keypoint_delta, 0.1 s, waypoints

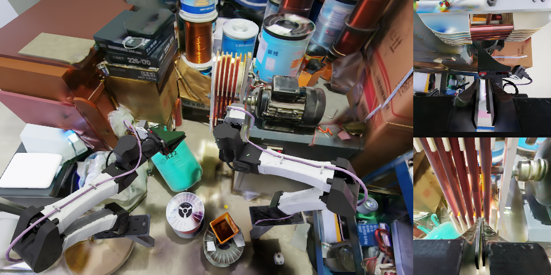R 80 629 496, 10 11 99, 99 6 -10, 1. L -94 626 428, 70 3 72, -4 -100 7, 14. Camera 1396, 0 83 55, 100 0 0

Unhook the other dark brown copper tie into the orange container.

R500493506509497500499499500 L499501500502503499502494500
